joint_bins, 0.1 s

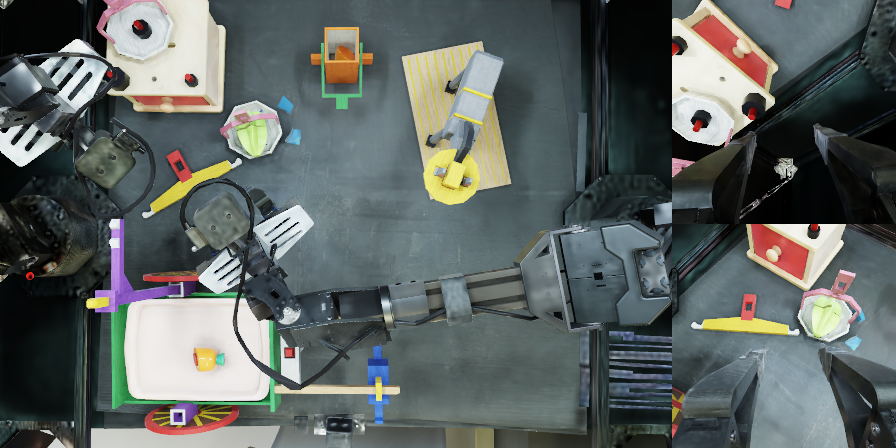R joints 10 36 -31 -52 67 79, 45 145 176, 65 45 -62, 58 -81 2, 39. L joints 35 -30 31 13 87 76, 169 332 218, 19 8 -98, -73 68 -8, 45. Camera -3 0 852, 3 1 -100, 0 -100 -1

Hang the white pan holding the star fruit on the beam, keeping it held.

125 132 124 123 134 136 167 139 122 134 120 129 152 195
